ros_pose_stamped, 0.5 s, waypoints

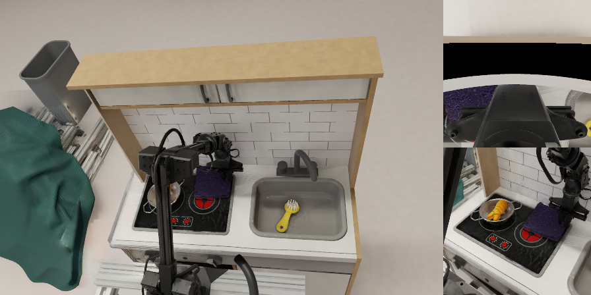R 358 -45 84, 2 0 -100, 2 -100 0, 9. Camera -196 -255 915, 60 22 -77, 15 -97 -17
pose: {position: {x: 0.3579, y: -0.0447, z: 0.0835}, orientation: {x: 1.000, y: 0.009, z: 0.010, w: 0.001}}
gripper: {position: 0.0088}

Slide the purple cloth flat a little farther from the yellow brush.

pose: {position: {x: 0.3581, y: -0.0447, z: 0.0800}, orientation: {x: 1.000, y: 0.016, z: 0.005, w: 0.003}}
gripper: {position: 0.0000}
